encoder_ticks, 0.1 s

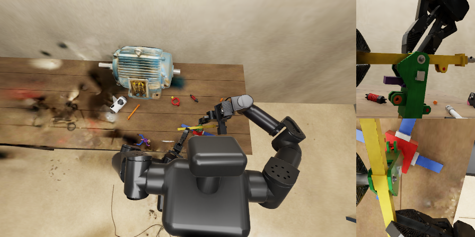R joints -53 -42 71 -92 43 -51 47, 339 -44 154, -8 47 -88, -14 87 47, 14. L joints -19 36 -104 -99 -19 52 72, 284 44 135, 93 -37 6, 2 -12 -99, 16. Camera 50 92 1179, 29 2 -96, 8 -100 0
1443,1569,2860,1005,2536,1463,2578,14,1827,2456,868,923,1833,2645,2863,16

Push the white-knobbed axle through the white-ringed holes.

1420,1605,2891,971,2490,1525,2735,0,1827,2456,868,923,1833,2645,2863,0
